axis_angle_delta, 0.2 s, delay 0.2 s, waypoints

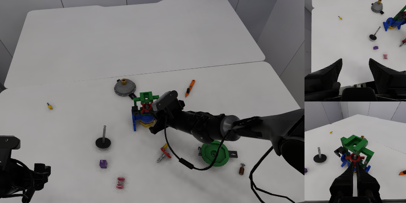R 417 -4 95, 66 55 -51, 65 -76 0, 4. L 221 318 173, 49 -6 -87, -11 -99 0, 72. Camera 14 44 688, 60 -6 -80, -10 -99 0

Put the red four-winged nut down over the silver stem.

right position: 0.1 0.1 -0.2; rotation: 0.80 -0.36 -0.49 1.3; gripper: 0.0
left position: 0.0 0.0 0.0; rotation: -0.36 -0.08 0.93 0.6; gripper: 7.3
